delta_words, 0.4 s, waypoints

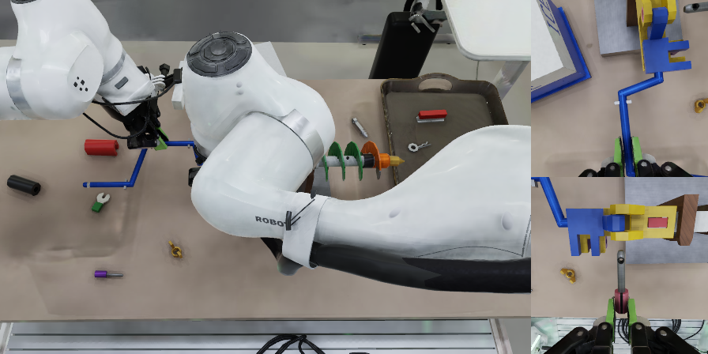R -44 673 356, 0 100 3, 100 -1 4, 15. L -188 695 488, 27 96 1, 3 1 -100, 10. Camera 858, 1 86 51, 100 -2 0

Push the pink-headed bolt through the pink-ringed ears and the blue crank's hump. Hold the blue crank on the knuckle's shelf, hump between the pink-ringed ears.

R right 0 tipaway 0 close 14 L right 5 down 3 near 3 ccw 1 close 10
